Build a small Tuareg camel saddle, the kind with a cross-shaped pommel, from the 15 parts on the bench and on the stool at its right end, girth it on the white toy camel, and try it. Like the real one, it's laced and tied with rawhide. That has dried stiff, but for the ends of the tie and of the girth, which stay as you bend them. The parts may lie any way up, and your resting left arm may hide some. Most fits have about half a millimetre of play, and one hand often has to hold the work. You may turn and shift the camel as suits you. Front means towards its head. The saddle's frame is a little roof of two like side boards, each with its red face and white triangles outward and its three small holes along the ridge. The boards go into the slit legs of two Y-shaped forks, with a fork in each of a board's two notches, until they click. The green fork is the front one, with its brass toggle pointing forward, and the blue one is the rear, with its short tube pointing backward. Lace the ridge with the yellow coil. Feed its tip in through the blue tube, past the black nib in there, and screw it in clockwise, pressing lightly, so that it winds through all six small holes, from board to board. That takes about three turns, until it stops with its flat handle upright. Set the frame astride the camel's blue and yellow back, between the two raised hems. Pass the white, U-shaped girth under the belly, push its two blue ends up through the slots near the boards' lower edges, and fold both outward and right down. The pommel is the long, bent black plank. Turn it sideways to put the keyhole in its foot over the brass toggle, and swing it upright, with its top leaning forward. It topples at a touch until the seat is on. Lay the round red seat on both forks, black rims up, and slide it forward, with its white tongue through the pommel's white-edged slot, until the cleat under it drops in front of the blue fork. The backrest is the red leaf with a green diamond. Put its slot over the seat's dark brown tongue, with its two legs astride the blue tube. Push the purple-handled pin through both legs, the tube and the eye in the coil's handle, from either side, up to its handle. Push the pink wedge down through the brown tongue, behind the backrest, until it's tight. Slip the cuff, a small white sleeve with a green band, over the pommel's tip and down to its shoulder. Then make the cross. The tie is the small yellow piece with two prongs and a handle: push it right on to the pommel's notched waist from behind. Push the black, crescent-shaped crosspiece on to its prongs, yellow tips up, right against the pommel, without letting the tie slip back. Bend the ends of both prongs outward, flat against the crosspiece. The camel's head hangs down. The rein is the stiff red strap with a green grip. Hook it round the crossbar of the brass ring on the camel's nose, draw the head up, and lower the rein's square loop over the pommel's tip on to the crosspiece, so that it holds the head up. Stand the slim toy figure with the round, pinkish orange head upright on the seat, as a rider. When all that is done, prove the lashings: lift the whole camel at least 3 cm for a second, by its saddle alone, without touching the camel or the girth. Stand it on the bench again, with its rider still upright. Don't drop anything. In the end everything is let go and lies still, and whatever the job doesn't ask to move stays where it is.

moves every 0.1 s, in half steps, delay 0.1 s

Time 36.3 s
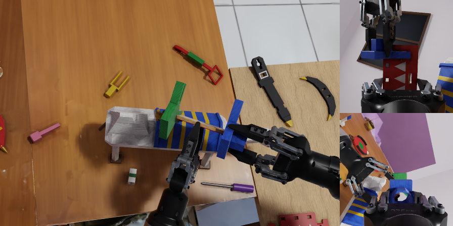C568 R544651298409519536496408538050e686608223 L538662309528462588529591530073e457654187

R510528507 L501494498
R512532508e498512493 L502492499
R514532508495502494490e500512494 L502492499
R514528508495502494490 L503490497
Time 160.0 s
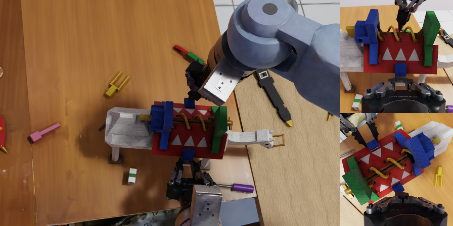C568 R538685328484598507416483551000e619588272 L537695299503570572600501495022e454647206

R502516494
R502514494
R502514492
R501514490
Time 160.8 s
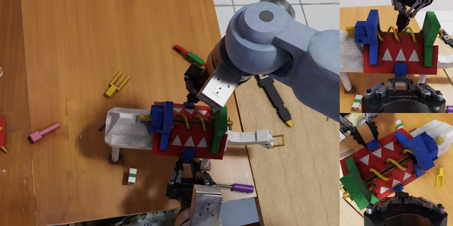C568 R537688328484598508416482551000e619589272 L537694299503570572600501495022e454647206

R502508492
R502508492
R502508492
R502508492
R502508492
R502508492 L500500500500500500514
R502508492 L500500500500500500514
R502508492 L500500500500500500512
R502506492
R502506492
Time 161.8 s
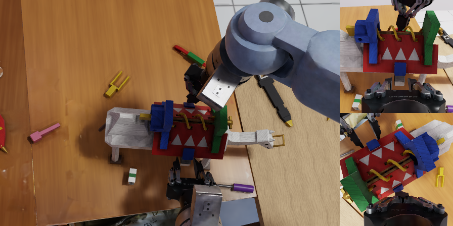C568 R537688328484598508416482551000e619589272 L537694299503570572600501495034e454647206

R502506492
R502506492
R502506492
R502506492
R502506492
R502506492
R502506492
R502506492
R502506492
R502506492
R503462497 L497478480
R502418499 L497458460
R522418517501486504540 L477458451500500500505
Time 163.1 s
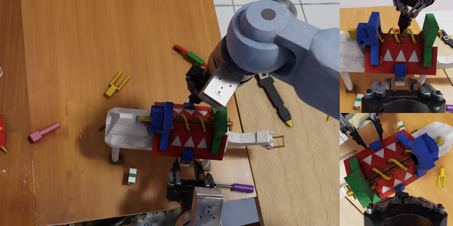C568 R538682326486599506416485551000e622587272 L536690296503570572600501495034e451645204

R549442533502472509540 L456470452498502499505
R585494536506464508536 L418494467
R593520538514460508517 L401510481499500498500
R597544524519460506506e593528473 L387520487498496499500
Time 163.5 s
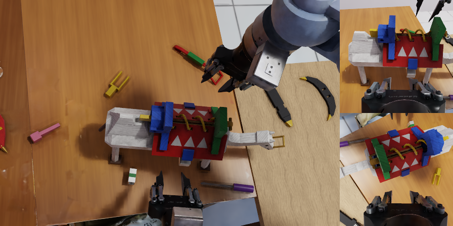C568 R552677334478597507407477527043e633584269 L523688290504570571600500494039e441636196

R595550518524462503500e593532467 L389520488496494501500
R586552513527462502500 L388520490494492500500
R584552512530464498500 L387518494496490501500
R584560512529466494500 L384520497493488502500e466434454
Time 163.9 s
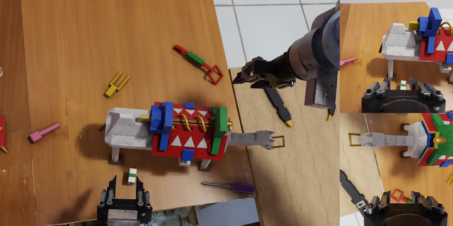C568 R572688340474594521403474495044e650589263 L501691288501572570600499499039e428621186

R583562514529468492500 L385522495491488502500
R578564519531470488500 L382520498491484502500
R581568524531472486500 L381522500491482502500
R565560521525476486500 L384522503489478501500
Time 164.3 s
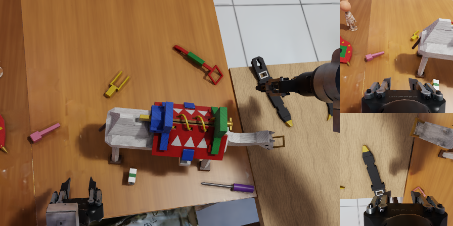C568 R587699345475590535405485471044e659593257 L482695288496576565600499507039e423610180

R556552521517484486500 L382522503487476502500
R543538523514486487500e495500503 L384520505487472500500
R537532523514488489500 L383520507490470499500
R521516514508494494500 L388522506490468499500
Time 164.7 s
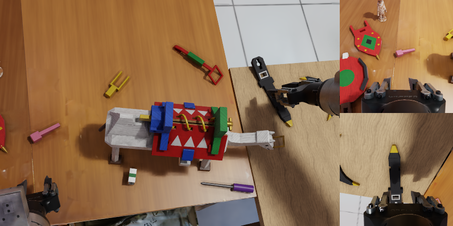C568 R597709349478587544409498458044e661595256 L460700288486581556597500525039e422604179

R507504506 L394522504488466499500
R499498504 L417516507490472499500
R499498502 L438512507492478498500
R499498502 L468508503496488499500
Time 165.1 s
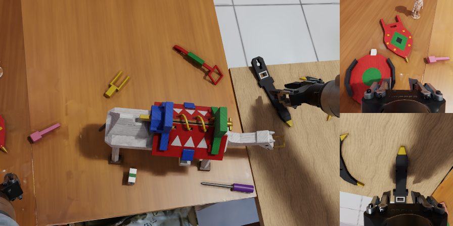C568 R599710351479587545410500457044e661595256 L441705288476586545589501545039e422605180

L486500504
L498500501
hold
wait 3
R496518507 L496522505500500500485
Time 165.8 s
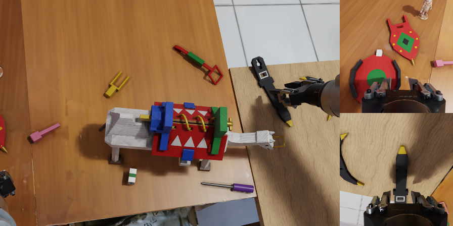C568 R599710351479586545410500457044e660596256 L440705289475586544588501547039e422607181

R492536512498500501500 L493544508502500501485
R493540510 L493548508500500500489
R500532513 L490544505
R501520511 L494524505
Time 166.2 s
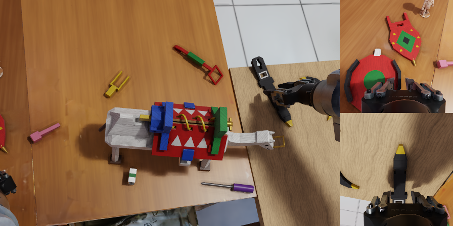C568 R597716353478587545410499457044e657598258 L438712291475586545588501547024e424610182

R503514505 L498508499
R504506501498500499460 L502502501500500500475
R502502499498500499460 L502502501500500500475
R500502500500500500468 L502502499500500500485
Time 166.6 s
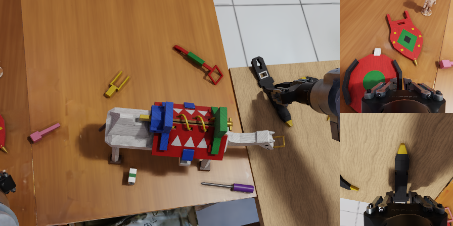C568 R597717354478587544410499457029e655599259 L438713291475586545588501547011e424612182

R500500500500500500476 L501502498500500500494
R500502500500500500476 L501502498500500500494
R501502498500500500476 L501502498500500500494
R501488498 L501494498
R500474500 L501486498
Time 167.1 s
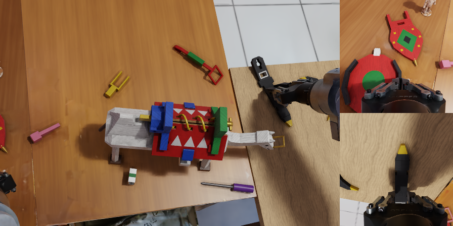C568 R597717353478587544410499456026e656598258 L438713291475586545588501547007e424611182

R501446502 L500470500
R499426502 L499456504
R494444505 L498464508
R493478502 L498482506
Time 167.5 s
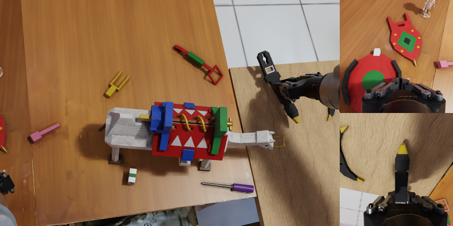C568 R597706354478587545410499457026e659594258 L438708291475586545588502547007e423609182

R497500497 L499496502
L499496502
L499496502
L499496502
L499496502
hold
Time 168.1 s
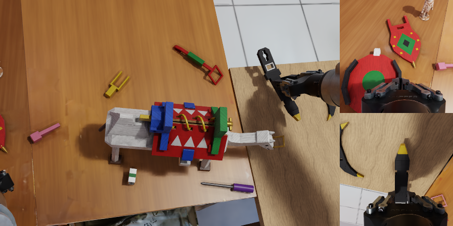C568 R597706354478587544410499456026e661593256 L438707291475586545588501547007e423608181

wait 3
R491462474494504519490 L537472515502526499494
R482426449488508540490 L573444530507550498494
R479406444487510550490 L588424534511560497494
R468410438486508554490 L590424527509562497494
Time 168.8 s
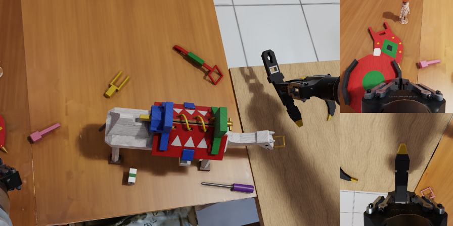C568 R594695346460583540411475462026e669591249 L450698296490584554598499520007e421602180

R462420430484508556490 L587422517509564497494
R463426429482508553490 L583418514511562497494
R456438422480506553490 L577418508513562500494
R454444422480504554490 L578418504513562498494
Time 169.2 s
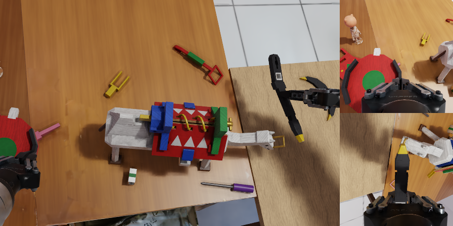C568 R585680331432565533427437473026e680591237 L468682298519580558596497473007e420594177

R453458419480504554490 L575420499511562499494
R451468419480506554490 L573420499512560501494
R446482415480506554490 L575424499512560501494
R444490413480504554490 L580430497510562503494
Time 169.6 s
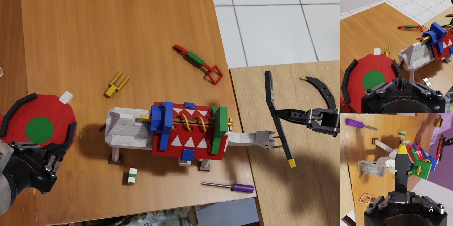C568 R574672315412537529458410486026e685596230 L484667296543576549574501433007e420592179

R443502410482504555490 L588438499507562504494
R442510408482504555490e490572485 L593442502507560506494
R450520421485502544490e486570490 L602454507503560509494
R464514446490504533490 L610464508500562513494
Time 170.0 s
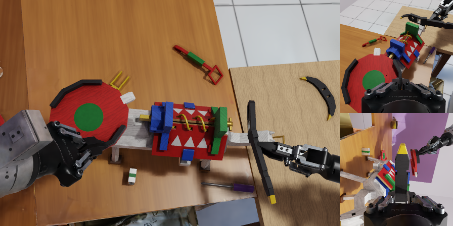C568 R562672297404506528494400498026e684605227 L502658294556578528537507407007e423601193

R485506479497502516490 L617478514494558515494e550522655
R496504493 L615488519491554516494e564496665
L588496520492542514494
L559502518493528510494
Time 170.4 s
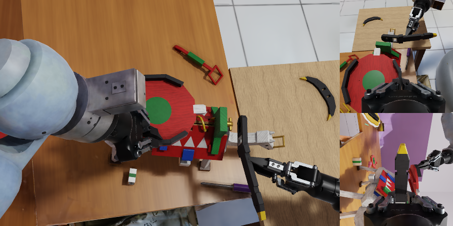C568 R560672294404499529501400500026e683610227 L524655296554584502498503400007e432605218

L526504512496512507494
L509502505e506480516
Le496482501
L495502503
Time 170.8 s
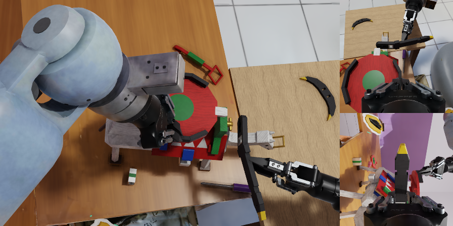C568 R560672294404499529501400500026e683610227 L528655297552586498493502400007e437603227

hold
hold
hold
hold
